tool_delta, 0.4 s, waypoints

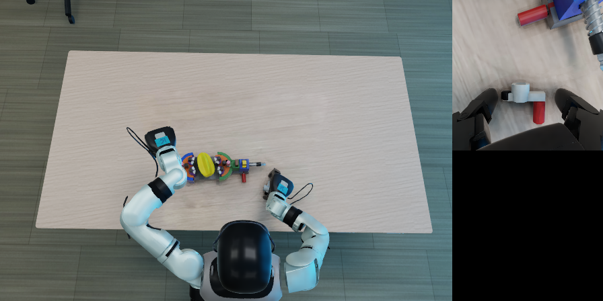R 174 1182 224, -32 94 11, 28 -2 96, 70, tips -15 40 128, -16 121 126, -47 42 56. L -171 943 300, -1 100 1, -16 -1 99, 22, tips 10 65 126, 11 95 129, 46 40 54. Camera 1200, 1 95 30, 100 -1 0

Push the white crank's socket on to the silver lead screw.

R499498502500499500461t502509500i502492500m500500500 L500500500500500500497t500500500i500500500
